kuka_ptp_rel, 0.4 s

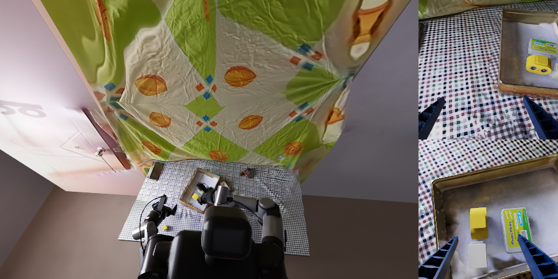R joints -66 -29 78 -86 136 -42 118, 417 97 99, 33 49 -81, 83 -55 1, 79. L joints 22 10 21 -121 -124 -54 -47, 337 312 125, 78 -21 -59, -24 -97 2, 101. Camera -62 17 1338, 63 4 -78, 7 -100 1

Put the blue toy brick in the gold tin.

R: PTP_REL {A1 4.26, A2 -14.41, A3 -5.02, A4 -22.60, A5 9.21, A6 -8.99, A7 13.17}
R: GRIP(80.0)
